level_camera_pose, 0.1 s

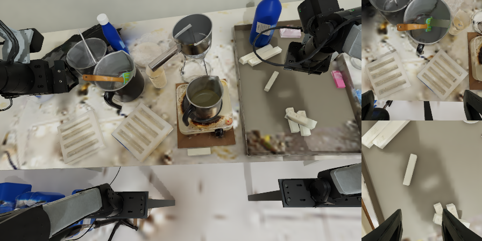R 283 529 379, 11 93 35, 95 0 -31, 45. L -356 357 266, -2 88 47, 100 1 3, 98. Camera 727, -13 92 38, 99 14 0
R571632345511593535595500469045 L411589316498588547600501503098

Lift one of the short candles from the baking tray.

R569639349514593534592500461044
